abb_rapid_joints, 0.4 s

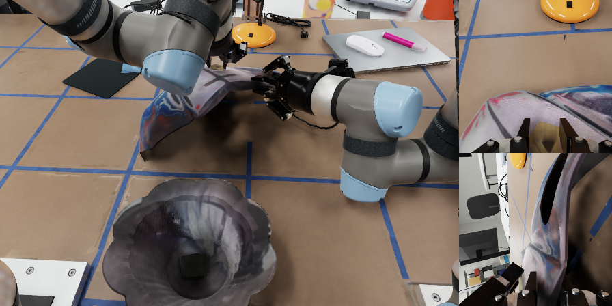R joints 99 -45 134 -245 -57 84, 506 -14 87, 67 66 -34, -33 -15 -93, 22. L joints -111 -112 -120 -3 102 -15, 564 80 102, 60 1 -80, -3 -100 -4, 30. Camera -68 11 481, 68 5 -73, 6 -100 -1
T_ROB_R: MoveAbsJ [98.8,-45.4,133.9,-245.4,-56.6,84.0], vmax, fine, tool0;
T_ROB_R: g_MoveTo 21.7;
T_ROB_L: MoveAbsJ [-111.2,-112.3,-120.4,-2.9,102.2,-14.9], vmax, fine, tool0;
T_ROB_L: g_MoveTo 30.4;

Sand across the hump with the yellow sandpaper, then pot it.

T_ROB_R: g_MoveTo 0.3;
T_ROB_L: MoveAbsJ [-107.9,-111.2,-127.4,8.9,96.7,-13.4], vmax, fine, tool0;
T_ROB_L: g_MoveTo 0.7;
